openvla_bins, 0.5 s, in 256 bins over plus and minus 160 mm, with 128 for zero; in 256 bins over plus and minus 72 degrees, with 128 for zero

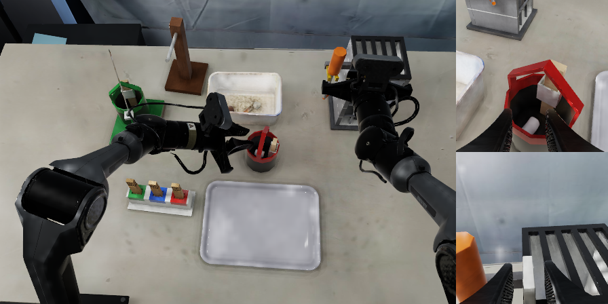R 269 -173 775, 9 -75 65, 100 6 -7, 24. L 38 -31 849, 85 2 53, 25 87 -43, 26. Camera 850, -3 -44 -90

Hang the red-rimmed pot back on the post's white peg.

125 150 98 128 128 128 62 115 146 141 128 129 131 255
